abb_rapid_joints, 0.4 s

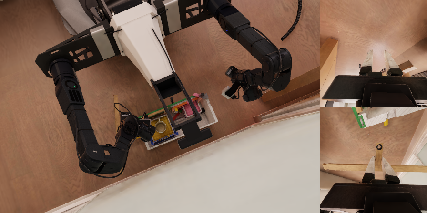R joints 44 92 -37 -4 -49 -36, 180 -224 229, -8 -28 -96, 95 -32 2, 17. L joints 0 79 -29 -8 1 55, 169 325 223, -27 2 -96, -83 -51 23, 26. Camera 328 -115 1494, -13 6 -99, 42 91 0
T_ROB_R: MoveAbsJ [43.8,92.3,-37.4,-3.6,-49.2,-36.2], vmax, fine, tool0;
T_ROB_R: g_MoveTo 16.7;
T_ROB_L: MoveAbsJ [-0.5,78.9,-28.7,-8.0,0.8,54.6], vmax, fine, tool0;
T_ROB_L: g_MoveTo 26.3;

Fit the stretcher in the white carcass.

T_ROB_R: MoveAbsJ [55.1,97.9,-44.6,9.1,-56.3,-39.9], vmax, fine, tool0;
T_ROB_R: g_MoveTo 2.9;
T_ROB_L: MoveAbsJ [-0.4,79.2,-28.7,-8.0,0.6,54.9], vmax, fine, tool0;
T_ROB_L: g_MoveTo 26.0;
